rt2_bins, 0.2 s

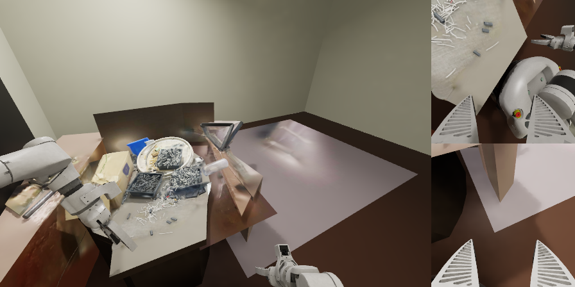R 432 -216 -153, 50 2 -87, 1 -100 -2, 119. L 385 334 114, -16 -47 -87, -44 -75 49, 119. Base. Camera 41 23 698, 87 1 -49, 1 -100 0

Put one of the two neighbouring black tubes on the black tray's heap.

0 128 128 128 128 128 128 2 128 128 128 128 128 128 3 135 131 126
